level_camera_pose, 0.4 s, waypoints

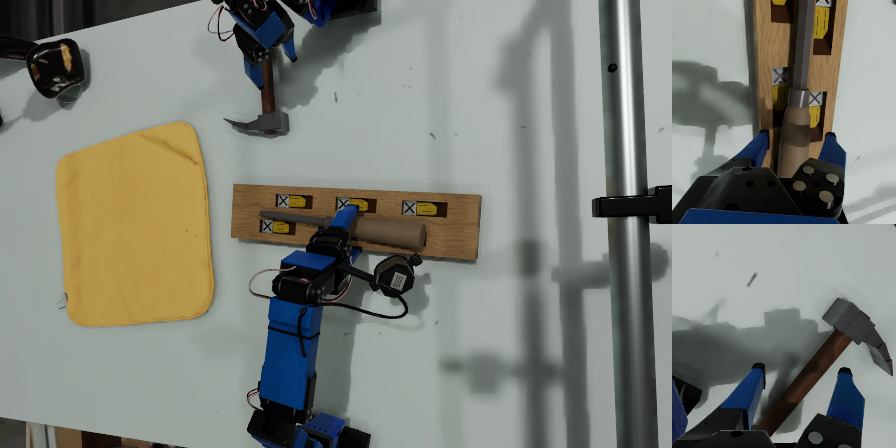R -340 621 217, -14 98 -16, -72 -21 -66, 51. L -238 636 -28, 4 96 26, 5 -27 96, 51. Camera 699, -38 93 -1, 93 38 0
R415655304486598484428479434051 L440659243504596526505473596051

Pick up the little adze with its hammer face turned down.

R410657307490599491414487450043 L440650243506594534505466594052
